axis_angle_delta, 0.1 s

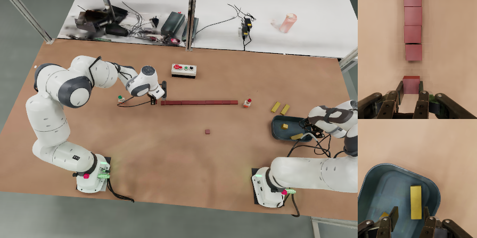R 298 -764 96, 0 0 -100, -93 -36 0, 48. L 462 215 29, 0 2 -100, -99 -11 -1, 28. Camera -141 14 1178, 39 1 -92, 8 -100 2

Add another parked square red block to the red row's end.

right position: 0.0 0.0 0.0; gripper: 4.8
left position: 0.1 -0.6 -0.8; rotation: -0.51 0.32 -0.80 1.8; gripper: 0.0
